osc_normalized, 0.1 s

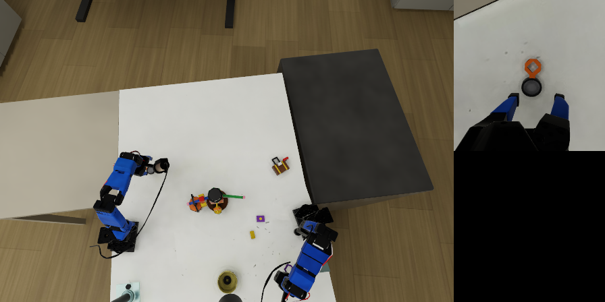R -169 -201 48, 1 1 -100, 61 79 1, 21. L 230 240 47, 0 1 -100, 95 -30 0, 47. Camera -25 -43 894, 33 -1 -94, -8 -100 -1

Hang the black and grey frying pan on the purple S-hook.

[0.000, 0.000, 0.000, 0.000, 0.000, 0.000, 0.82, -0.001, 0.001, -0.027, 0.000, 0.001, -0.004, 0.15]
